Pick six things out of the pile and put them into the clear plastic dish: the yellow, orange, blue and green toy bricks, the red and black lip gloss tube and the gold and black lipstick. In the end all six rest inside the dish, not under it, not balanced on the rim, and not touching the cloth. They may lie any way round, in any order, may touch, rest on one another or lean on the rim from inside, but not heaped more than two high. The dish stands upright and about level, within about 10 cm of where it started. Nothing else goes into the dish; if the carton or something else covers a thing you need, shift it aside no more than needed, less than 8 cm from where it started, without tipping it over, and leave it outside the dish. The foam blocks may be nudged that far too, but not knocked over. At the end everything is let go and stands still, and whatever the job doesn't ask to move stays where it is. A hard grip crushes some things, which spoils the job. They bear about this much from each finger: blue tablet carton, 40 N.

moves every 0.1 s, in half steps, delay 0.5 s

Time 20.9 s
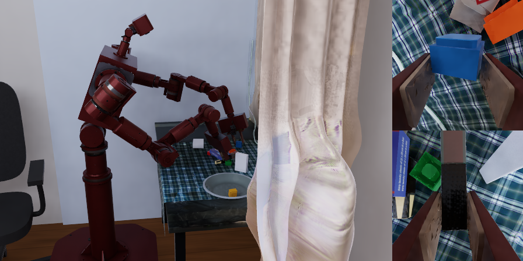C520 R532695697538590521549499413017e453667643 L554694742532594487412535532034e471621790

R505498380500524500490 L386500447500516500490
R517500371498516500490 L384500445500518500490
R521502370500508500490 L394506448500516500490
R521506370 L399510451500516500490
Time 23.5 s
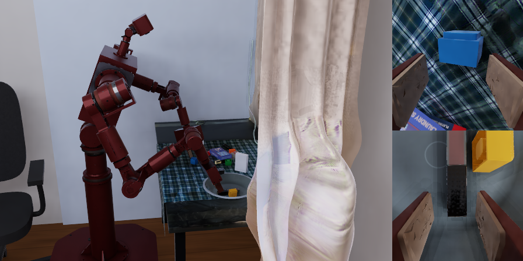C520 R521702630541590511526500404032e438681606 L498703717526594479420533550044e466635802

R461506632493464511500 L600478565473446525500e501496504
R461504632493462511500 L590484556475452521500e503498492
R459506632493462511500 L568508535486474512500
R461506630493464511500 L553526515498494504500
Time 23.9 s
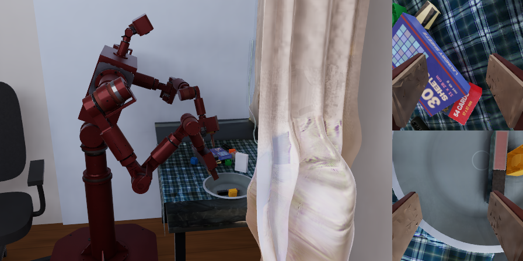C520 R514696649536592513539498408051e443679615 L520696732520593470404524511044e467632811

R461504630493466509500 L529528496
R461504628493468509500 L510526487
R468502607495476507500 L501516492
R474500589498484504500
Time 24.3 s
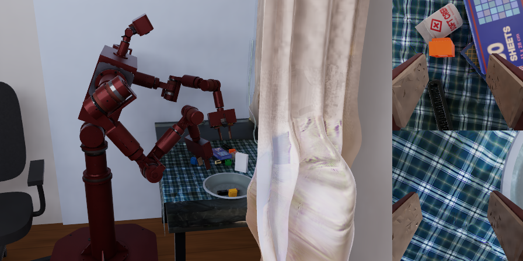C520 R506698674525596516560498420051e447675628 L538694744518590461403510477044e467630812

R482502558498490502500
R489500535
R496498516
hold
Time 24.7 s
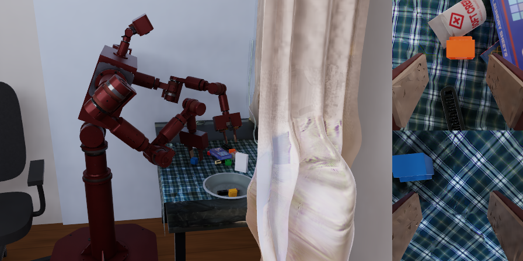C520 R497700704512598515579499439051e450668645 L544698744518590461403509476044e468629805

hold
hold
R502514496 L501508490508498501506
R505526491502502502500 L503516480516496502506
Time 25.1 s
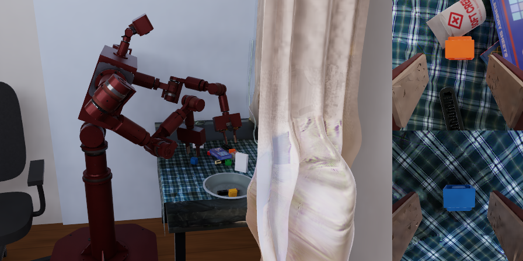C520 R495700712511598514582499442051e450664652 L544698744518590461403509476044e468630804

R505536493 L505524474510498501500
R504540499 L507534477
R504532501 L504530484
R502522500 L501520490
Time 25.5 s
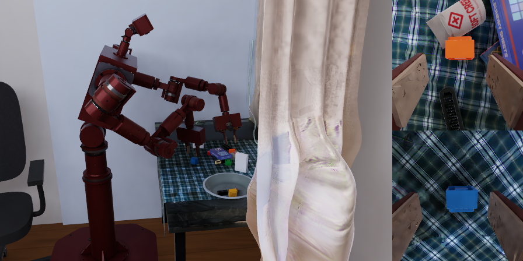C520 R495700713511598514582499443051e450664652 L544699743518591462403509475046e468629803

R500512502500498500460 L501510494502500500460
R500506502500498500460 L500506498502500500460
R500502500500500500471 L500502498500502500471
R500500500500500500471 L500500500500500500471
